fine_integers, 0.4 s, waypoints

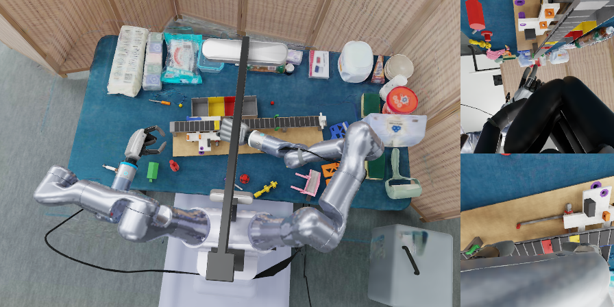R 354 14 155, 22 -6 -97, 10 99 -4, 68, tips -16 86 133, -23 146 135, -28 81 85, -45 82 78, -63 85 73. L 292 256 205, 33 -91 -26, 94 30 14, 20, tips -5 94 117, 14 117 145, 16 84 79, 34 89 74, 51 87 66. Camera -70 -10 1304, 29 3 -96, 9 -100 0
35382,1356,15502,1377,29134,-742,6829,-1553,8600,13266,-2264,14597,13452,-2812,8145,8514,-4509,8250,7773,-6314,8526,7255,29170,25647,20463,12045,14718,-7485,1981,-524,9353,11703,1440,11701,14521,1626,8395,7919,3414,8947,7373,5138,8748,6628

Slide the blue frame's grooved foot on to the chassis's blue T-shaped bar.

36438,-3986,15858,3095,29114,-1188,7508,-1545,8640,13235,-2268,14556,13456,-2812,8145,8513,-4509,8250,7773,-6314,8526,7255,29161,25622,20464,12036,14712,-7499,2486,-537,9378,11644,1441,11628,14493,1625,8396,7916,3414,8947,7373,5137,8749,6626
